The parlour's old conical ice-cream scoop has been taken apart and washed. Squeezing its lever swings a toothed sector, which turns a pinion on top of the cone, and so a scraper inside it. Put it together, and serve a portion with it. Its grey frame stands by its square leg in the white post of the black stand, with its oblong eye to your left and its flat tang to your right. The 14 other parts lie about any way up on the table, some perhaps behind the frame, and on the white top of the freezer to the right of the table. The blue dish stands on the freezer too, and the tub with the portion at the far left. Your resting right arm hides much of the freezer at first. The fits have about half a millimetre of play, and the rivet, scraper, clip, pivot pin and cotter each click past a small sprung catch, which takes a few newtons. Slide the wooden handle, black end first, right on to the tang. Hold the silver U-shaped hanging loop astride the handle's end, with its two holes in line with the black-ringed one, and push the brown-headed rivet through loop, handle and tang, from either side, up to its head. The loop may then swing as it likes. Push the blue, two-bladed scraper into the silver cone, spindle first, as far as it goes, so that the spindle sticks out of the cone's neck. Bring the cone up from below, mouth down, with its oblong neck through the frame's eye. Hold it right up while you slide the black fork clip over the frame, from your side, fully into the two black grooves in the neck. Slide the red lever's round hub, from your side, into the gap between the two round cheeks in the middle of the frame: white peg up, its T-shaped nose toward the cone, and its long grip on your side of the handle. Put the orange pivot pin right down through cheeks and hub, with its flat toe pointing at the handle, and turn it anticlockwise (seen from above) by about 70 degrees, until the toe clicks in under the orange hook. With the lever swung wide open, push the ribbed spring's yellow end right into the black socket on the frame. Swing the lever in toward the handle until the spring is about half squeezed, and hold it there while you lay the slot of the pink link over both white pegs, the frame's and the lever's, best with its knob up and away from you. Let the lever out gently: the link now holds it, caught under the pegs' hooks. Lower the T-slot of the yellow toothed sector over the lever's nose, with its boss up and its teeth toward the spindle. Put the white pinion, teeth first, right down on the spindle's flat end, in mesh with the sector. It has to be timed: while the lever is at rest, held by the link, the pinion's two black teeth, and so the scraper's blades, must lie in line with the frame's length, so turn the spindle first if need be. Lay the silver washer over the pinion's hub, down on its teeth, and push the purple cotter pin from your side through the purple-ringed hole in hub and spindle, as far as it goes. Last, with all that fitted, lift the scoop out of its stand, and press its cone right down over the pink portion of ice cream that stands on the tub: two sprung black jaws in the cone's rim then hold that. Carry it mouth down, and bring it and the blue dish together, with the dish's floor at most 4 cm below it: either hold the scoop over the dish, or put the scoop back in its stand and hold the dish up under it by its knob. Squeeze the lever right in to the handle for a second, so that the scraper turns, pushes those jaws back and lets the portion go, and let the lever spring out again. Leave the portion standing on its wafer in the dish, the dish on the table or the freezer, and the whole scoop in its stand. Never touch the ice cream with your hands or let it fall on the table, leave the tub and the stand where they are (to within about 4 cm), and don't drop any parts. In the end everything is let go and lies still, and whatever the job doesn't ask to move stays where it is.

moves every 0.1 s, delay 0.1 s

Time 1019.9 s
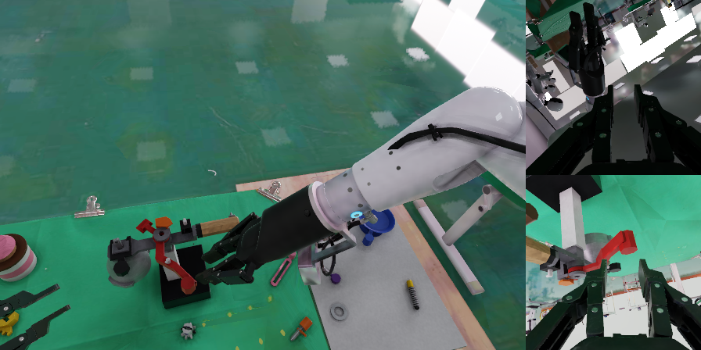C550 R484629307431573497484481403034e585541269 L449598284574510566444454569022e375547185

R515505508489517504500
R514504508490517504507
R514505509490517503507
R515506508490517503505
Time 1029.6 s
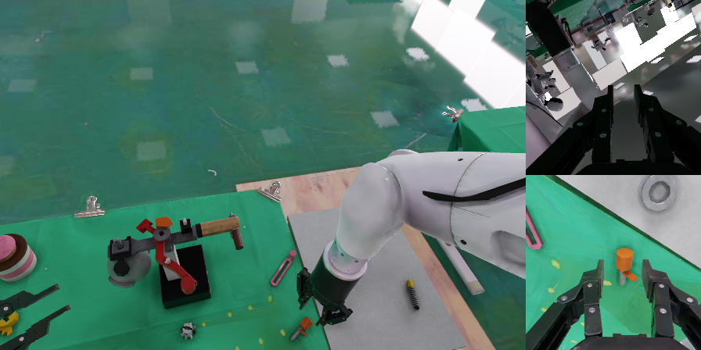C550 R539679306496600497569500428040e565543276 L449598284574510566444454569022e375547185

hold
hold
R501510499
R500521497500501499500
R499525495
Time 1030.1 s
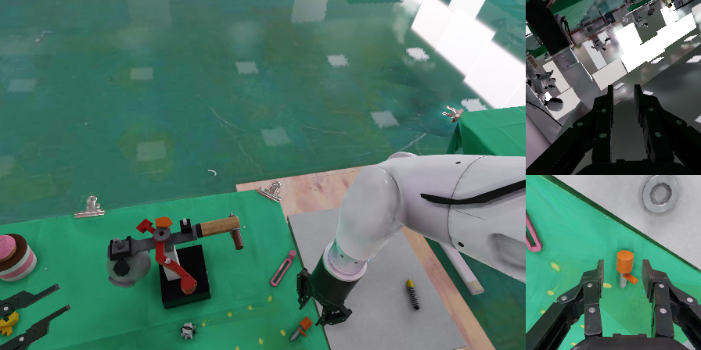C550 R539682306497600498569500427040e564545275 L449598284574510566444454569022e375547185

R497524496
R498518498
R497513497
R497506499500500500468
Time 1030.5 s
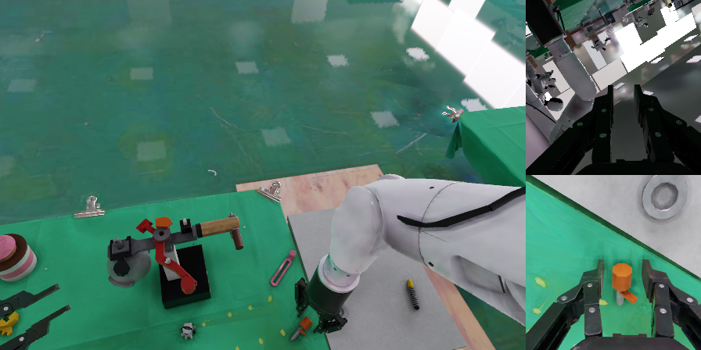C550 R539690305498600497569500427040e561552274 L449598284574510566444454569022e375547185

R497502499500500500468
R498501498500499500478
R498500499500499500490
R499500499500500500490
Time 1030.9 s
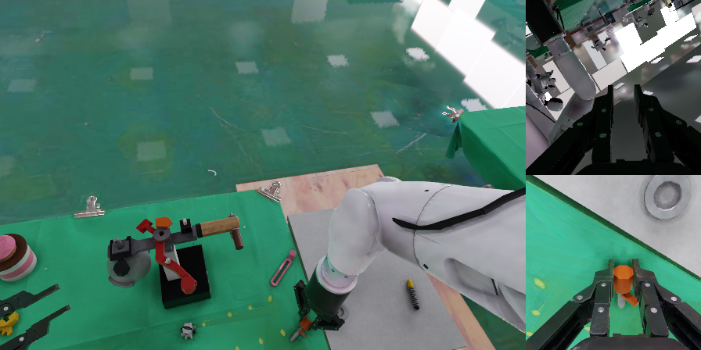C550 R539690305498600497569500427019e560552274 L449598284574510566444454569022e375547185

R499500499500500500490
R499493499
R500485499
R502475503
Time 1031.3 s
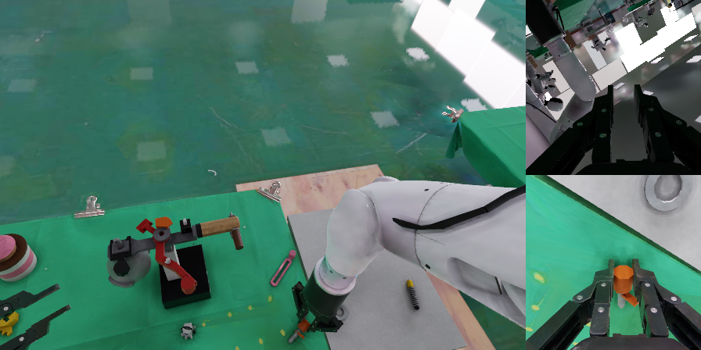C550 R538690304498600497569499427019e560552274 L449598284574510566444454569022e375547185

R504470503
R504481503e513489501
R504493503e508500499
R502500499
